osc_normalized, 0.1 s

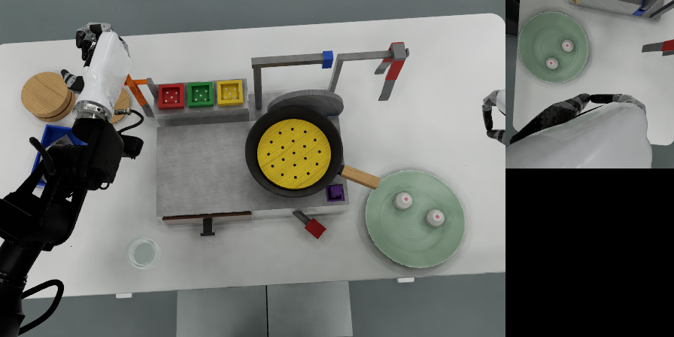R 394 -345 216, 6 19 -98, 98 16 9, 0, tips -1 134 189, -1 159 210, -15 120 159, -37 126 154, -58 132 150. L 593 277 177, 67 59 -45, 66 -75 0, 91, tips 3 78 195, 3 196 205, 18 115 159, 40 119 155, 62 123 151. Camera 150 -4 866, 30 1 -95, -5 -100 -3

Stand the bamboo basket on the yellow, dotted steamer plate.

[0.000, 0.000, 0.000, 0.000, 0.000, 0.000, 1.00, 0.000, 0.000, 0.000, 0.000, 0.000, 0.000, 0.000, 0.000, 0.000, 0.000, 0.000, 0.000, 0.000, 0.000, 0.000, 0.017, 0.139, -0.087, -0.073, 0.046, 0.128, -0.91, 0.000, 0.000, 0.000, 0.000, 0.000, 0.000, 0.000, 0.000, 0.000, 0.000, 0.000, 0.000, 0.000, 0.000, 0.000]
